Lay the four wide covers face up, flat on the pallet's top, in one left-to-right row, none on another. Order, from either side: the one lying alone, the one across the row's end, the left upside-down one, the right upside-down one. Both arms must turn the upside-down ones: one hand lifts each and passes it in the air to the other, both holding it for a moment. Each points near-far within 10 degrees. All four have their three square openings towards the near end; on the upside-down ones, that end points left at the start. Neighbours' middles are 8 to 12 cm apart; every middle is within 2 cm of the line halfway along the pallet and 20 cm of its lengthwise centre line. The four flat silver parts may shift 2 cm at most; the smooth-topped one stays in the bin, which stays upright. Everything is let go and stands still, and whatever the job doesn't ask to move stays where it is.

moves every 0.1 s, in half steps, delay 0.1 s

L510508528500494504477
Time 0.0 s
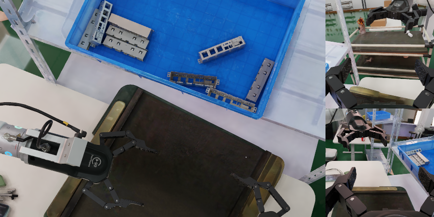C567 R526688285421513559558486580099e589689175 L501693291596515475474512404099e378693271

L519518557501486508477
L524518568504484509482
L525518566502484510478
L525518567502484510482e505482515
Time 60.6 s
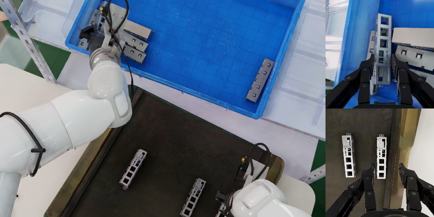C567 R552776291504599515589503454041e571659233 L457735406482563575589543485029e436661295

L500498500500500500495
L498496501500500500507
L497492499
L496476495
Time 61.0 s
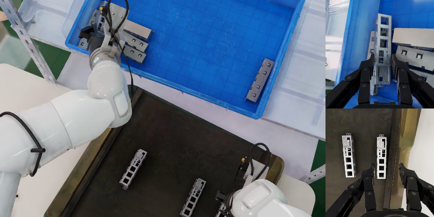C567 R552776291504599515589503454041e571659233 L456734406482563576589544485029e436660295

L495462493
L494440492
L493428488
L489410481
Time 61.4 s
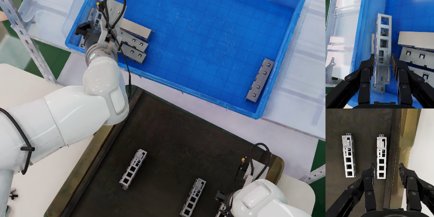C567 R552776291504599515589503454041e571659233 L455727404482563575589544484029e433655295

L487400475
L493432488
L499472498
hold
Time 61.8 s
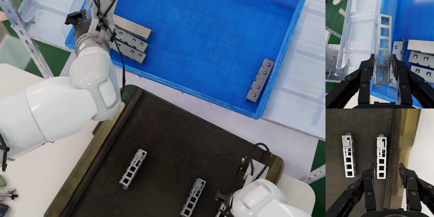C567 R552776291504599515589503454041e571659233 L454712400482563576589544485029e430647295

hold
hold
hold
L510500487495516504504
L520498476492530506500
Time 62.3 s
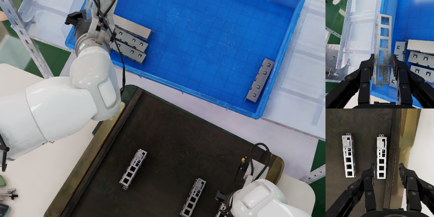C567 R552776291504599515589503454041e571659233 L454713400483563575588544482029e429646295

L521490473492536506500
L520486476492536506500
L520488476490536507500
L520486476491536504500
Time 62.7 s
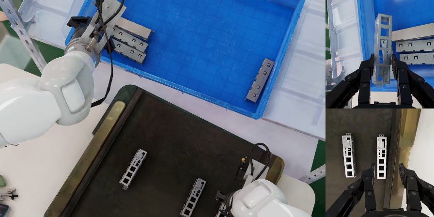C567 R552776291504599515589503454041e571659233 L459713394498569573577547457029e416644295

L521486473493534503500
L518486472493534505500
L519488470494536507500
L519488468494536507500
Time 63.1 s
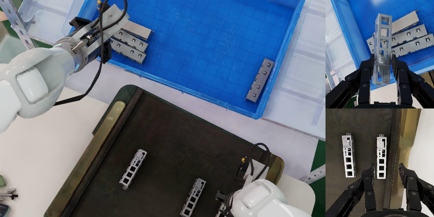C567 R552776291504599515589503454041e571659233 L464712388513574567559548435029e405641292

L517490464494536507500
L518490461496534506500
L515490460498534505500
L516492458499536507500
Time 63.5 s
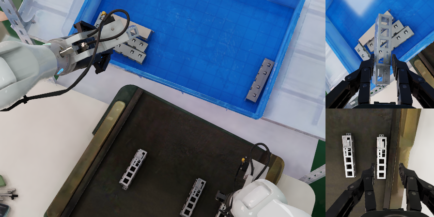C567 R552776291504599515589503454041e571659233 L468711380525577558536549420029e398641290

L515494454500536509500
L514496452501536508500
L512500453501536508500
L509504452501534508500
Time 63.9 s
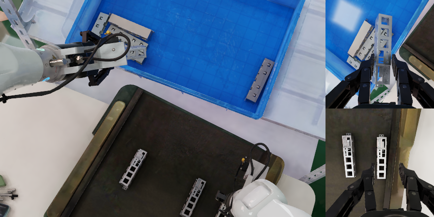C567 R552776291504599515589503454041e571659233 L472711370534579550509550414029e393641288

L510512454501534508500
L512520453502536510500
L513532455501536513500
L514538457501536513500
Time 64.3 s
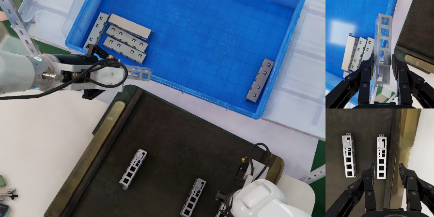C567 R552776291504599515589503454041e571659233 L474714361540581542482552416029e389643287

L514546459502534510500
L516554458502534510500
L513564461503534512500
L515566465503534512500
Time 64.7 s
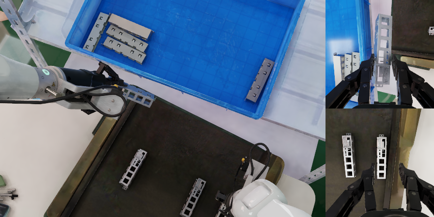C567 R552776291504599515589503454041e571659233 L477723352542584533457551425029e389646288

L514546476501522508500
L514548478501520508500
L516558477504528509500
L510554478501522508500
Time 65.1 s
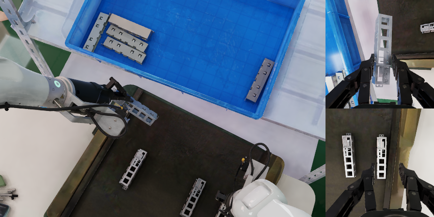C567 R552776291504599515589503454041e571659233 L480733347542586528440549437029e391650289

L510556474502522510500
L519560470505530511500
L515550474502522510500
L515550474502522510500
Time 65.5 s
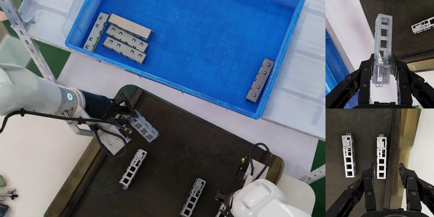C567 R552776291504599515589503454041e571659233 L482744342541589522427546450029e394654290

L518554470506530513500
L510544474502520510500
L514540472504522509500
L519548468507532512500
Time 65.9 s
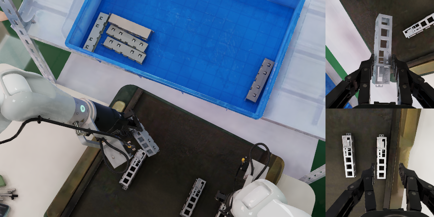C567 R552776291504599515589503454041e571659233 L485752337537591518417542464029e398657292

L524558455505538515500
L524556455505536515500
L522550455507536516500
L523548453507538516500
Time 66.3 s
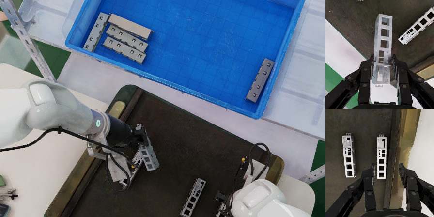C567 R552776291504599515589503454041e571659233 L489762330532594514407534487029e405660294

L524544450507538516500e557520510
L524544450507536516500e560520506
L525542447505538517500
L526542449505538517500
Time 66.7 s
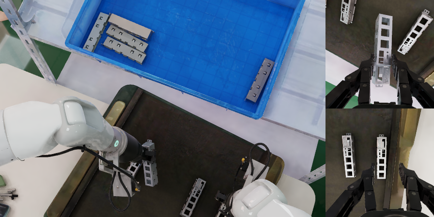C567 R552776291504599515589503454041e571659233 L493770321525596512404523513029e415662296

L525544452507536516500
L524546450507538516500
L519558459506530513500
L516570471503518507500
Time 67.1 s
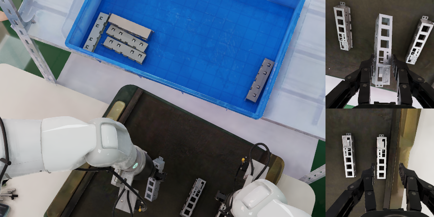C567 R552776291504599515589503454041e571659233 L497779312517598512408511537029e427665296

L506552484500510504500
L511542500
L519540518
L522546521
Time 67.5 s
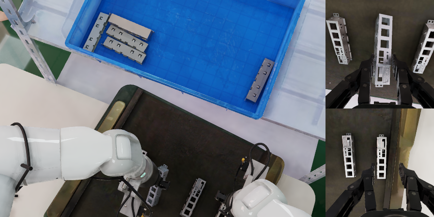C567 R552776291504599515589503454041e571659233 L499789311515598512410508543029e432671295

L522548521
L523550516500500500504
L523548512500500500504
L516540506
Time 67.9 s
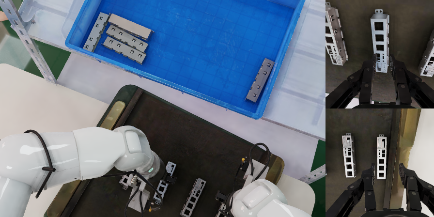C567 R552776291504599515589503454041e571659233 L503798316515598512410508543022e438676293

L500500500500500500504
L500500500500500500504
L499502507
L502506504500500500504
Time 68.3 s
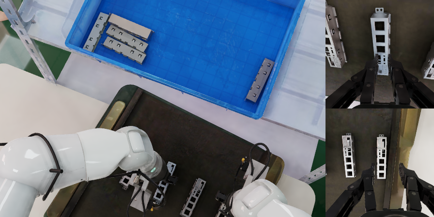C567 R552776291504599515589503454041e571659233 L503800317515598512410508543015e440678292

L505502498
L504502498500500500504
L504500498500500500504
L504500498
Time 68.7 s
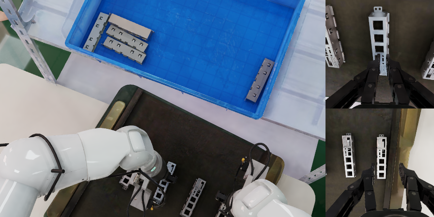C567 R552776291504599515589503454041e571659233 L503800317514598512410508543009e440678292

L502500499500500500504
hold
L500500500500500500504
L500500500500500500504
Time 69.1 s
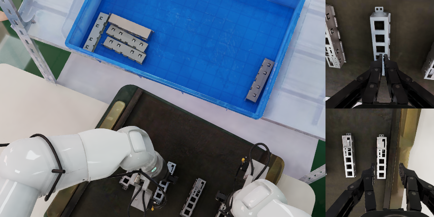C567 R552776291504599515589503454041e571659233 L504800317514598512410508543002e440678292

hold
L500500500500500500504
hold
L500472500500500500540
L498444501500500500540
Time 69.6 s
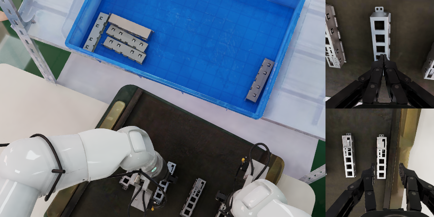C567 R552776291504599515589503454041e571659233 L504800317514598512410508543004e440677292

L495424509502500499534
L490420513502500499515
L490432511
L492444512
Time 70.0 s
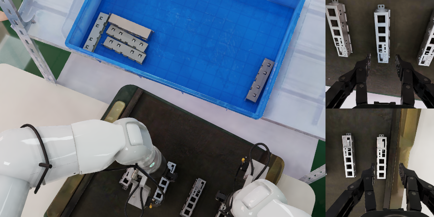C567 R552776291504599515589503454041e571659233 L503787317514598512410508544041e438670294

L497470508
L498488505
hold
hold
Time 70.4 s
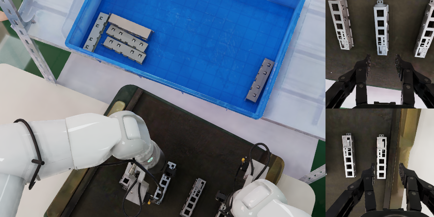C567 R552776291504599515589503454041e571659233 L502782318515598512410508544042e437666295

hold
hold
hold
hold
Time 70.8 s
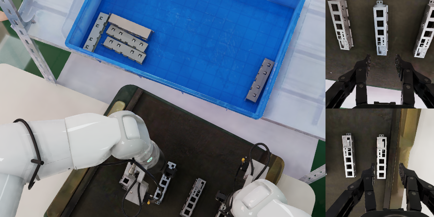C567 R552776291504599515589503454041e571659233 L502782318515598512410508544042e437666295

hold
hold
hold
hold
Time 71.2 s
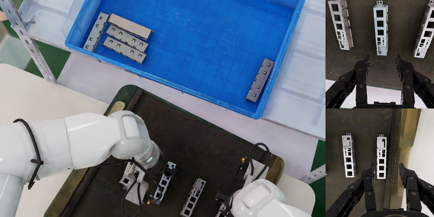C567 R552776291504599515589503454041e571659233 L502782318515598512410508544042e436666295

hold
hold
hold
hold
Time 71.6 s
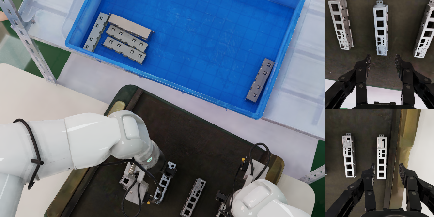C567 R552776291504599515589503454041e571659233 L502782318515598512410508544042e436666295

done
